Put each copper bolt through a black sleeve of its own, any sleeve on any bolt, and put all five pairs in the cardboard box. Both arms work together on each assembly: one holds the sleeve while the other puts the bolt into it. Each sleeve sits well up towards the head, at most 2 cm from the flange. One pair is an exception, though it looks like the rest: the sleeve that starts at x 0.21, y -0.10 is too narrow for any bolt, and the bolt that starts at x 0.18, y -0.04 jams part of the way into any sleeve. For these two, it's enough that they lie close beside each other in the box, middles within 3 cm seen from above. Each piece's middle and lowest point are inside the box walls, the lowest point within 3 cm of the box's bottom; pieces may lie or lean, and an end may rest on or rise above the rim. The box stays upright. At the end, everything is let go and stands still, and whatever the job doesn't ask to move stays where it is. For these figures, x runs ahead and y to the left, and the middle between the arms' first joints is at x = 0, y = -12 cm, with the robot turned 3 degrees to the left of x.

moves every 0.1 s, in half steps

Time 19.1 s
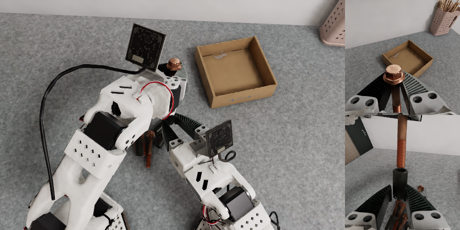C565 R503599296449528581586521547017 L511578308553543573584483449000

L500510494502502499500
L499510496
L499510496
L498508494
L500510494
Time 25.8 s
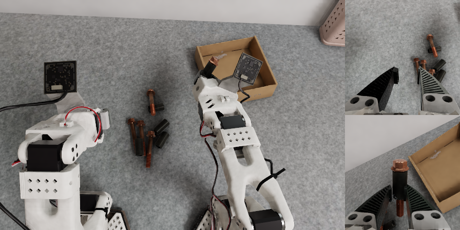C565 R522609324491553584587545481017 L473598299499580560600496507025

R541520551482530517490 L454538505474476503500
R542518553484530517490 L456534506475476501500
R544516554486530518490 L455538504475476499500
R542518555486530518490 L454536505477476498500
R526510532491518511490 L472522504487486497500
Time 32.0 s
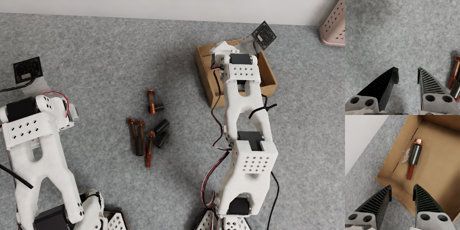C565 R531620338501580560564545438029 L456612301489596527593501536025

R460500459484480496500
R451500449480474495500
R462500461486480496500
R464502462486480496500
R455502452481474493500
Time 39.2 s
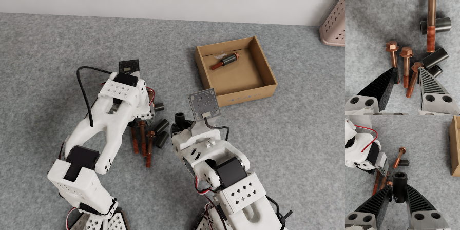C565 R509609296469569565594514531017 L489628306500600498599501514025

R521484507522502498490 L503498503
R516484506520502498490 L503498503
R521480507524504497490
R520482505524504495490
R513488503514502498490
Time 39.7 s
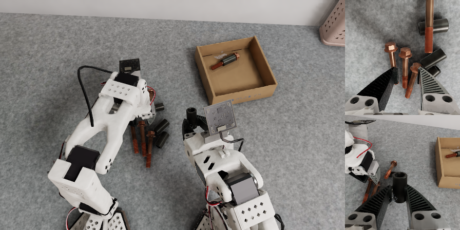C565 R513605298471557577595507530017 L489628306500600499599500514025

R511488503512502497490
R514486504515502496490
R514486504518504497490
R513488503516504498490
R516486504515504496490
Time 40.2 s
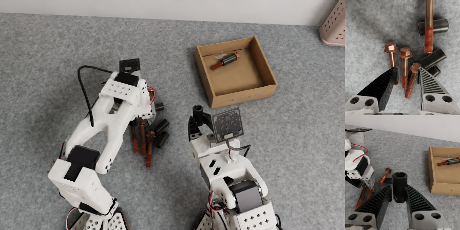C565 R516603298474549583596503528017 L489628306500600499599500514025

R511488503511502495490
R504494501505500496490
R502496501
R504494501
R502494499
R502496499
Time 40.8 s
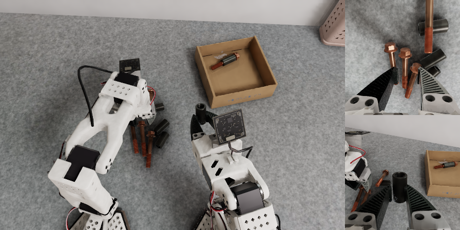C565 R517603299475547585596500528017 L489628306500600499599500514025

R502496499
hold
hold
hold
hold
L503516495496502501486
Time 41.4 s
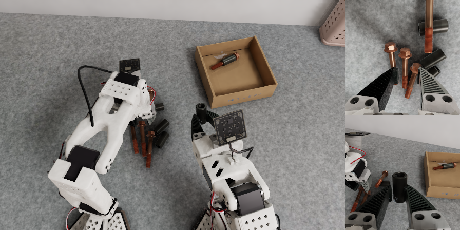C565 R517602299476546585596500528017 L489628306500600499599500514023

L506530490494504502486
L506532486494504502490
L501520487494502502500
L497520488494500502500
L496522493
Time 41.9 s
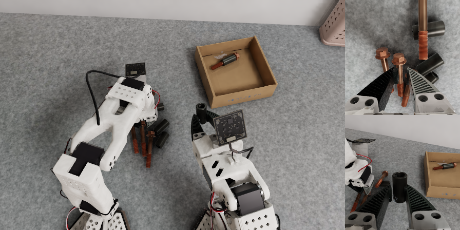C565 R517602299476546585596500528017 L491632307501600501599499512012

L497524488494500502500
L495520491
L495520489494500502500
L495520489
L497520490
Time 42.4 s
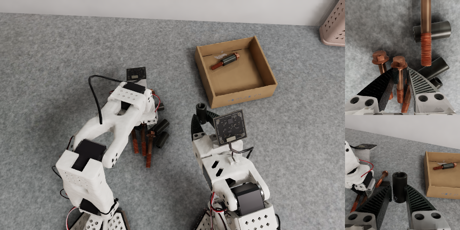C565 R517602299476546585596500528017 L491635307501600500599499512012

L495516491
L494512487492500502500
L495506489
L495506491
L495506491
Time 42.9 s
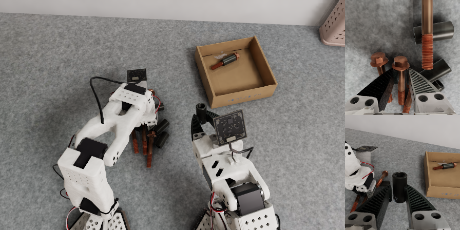C565 R517602299476546585596500528017 L491637307500600500599500512012

L495506491
L498504492
L499502496
hold
hold
hold
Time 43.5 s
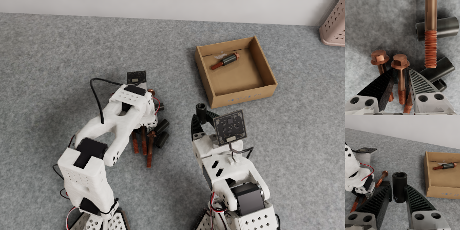C565 R517602299476546585596500528017 L491637306500600498599501512012

L499500498500500500488
L499500498500500500488
L500500500500500500490
L500500500500500500490
L500500500500500500490
L501470502502500499490
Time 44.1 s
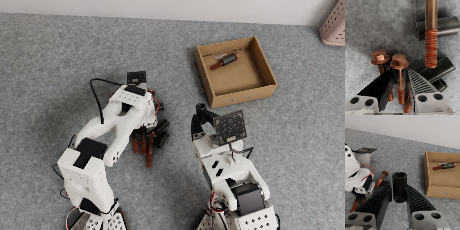C565 R517602299476546585596500528017 L491637305499600497599501512010

L502440506
L503448510
L510448512519506493490
L510438499524512491490
L513436494528516490490
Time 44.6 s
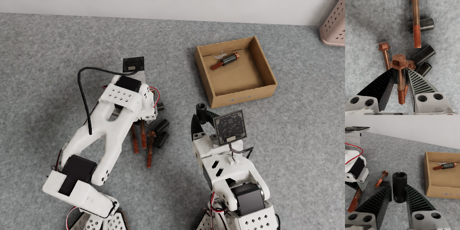C565 R517602299476546585596500528017 L492623306504600509600495509010

L510446491524518491490
L510444493528516490490
L512444492528516490490
L513442494530516489490
L513438496532516489490
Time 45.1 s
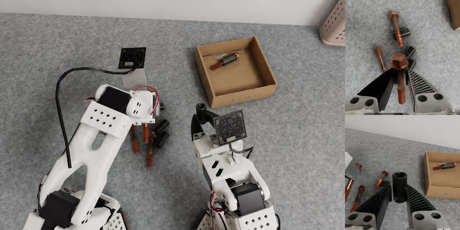C565 R517602299476546585596500528017 L495609304515593533599486493010

R476486488505488511490 L513438494532514489490
R452474476508476521490 L513438494532514489490
R446472471507472525490 L513436494532516489490
R451470472506474523490 L513432496534516486490
R451472474505472524490 L516426498537514485490
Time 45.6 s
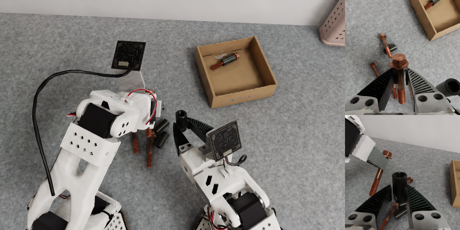C565 R508598293455538581589510544017 L498597302527583550596482478010

R451470474503472526490 L516424498539514485490
R471478485503484518490 L513426494539514485490
R490490494502494508490 L512426492537514485490
R498498499 L512426492537514483490
L512428492537512483490
